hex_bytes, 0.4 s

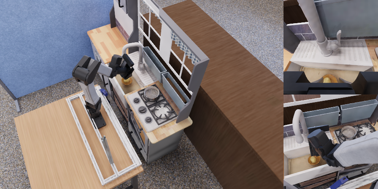R -83 1187 986, 62 57 54, 56 16 -81, 42. Camera 1209, 0 83 56, 100 0 0

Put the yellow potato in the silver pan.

67D79584A83C6D481E72D
